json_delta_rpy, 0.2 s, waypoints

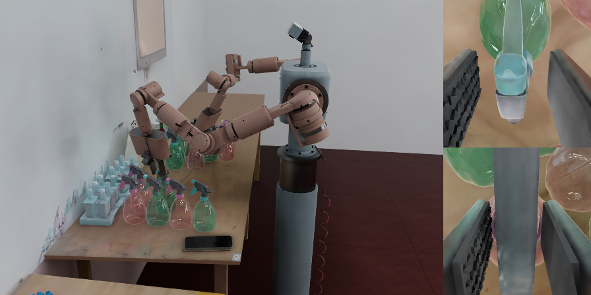R 492 -240 158, 47 -18 -87, -36 -93 0, 25. L 546 249 189, -11 -29 -95, 93 -36 0, 34. Camera 87 1769 861, 13 -93 -34, -99 -14 0

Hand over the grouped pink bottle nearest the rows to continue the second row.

{"right": {"position": {"x": 0.4, "y": -0.2, "z": -0.1}, "rotation": {"roll": 0.0, "pitch": -0.1, "yaw": 0.0}, "grip": 0.00}, "left": {"position": {"x": 0.0, "y": 0.0, "z": 0.1}}}
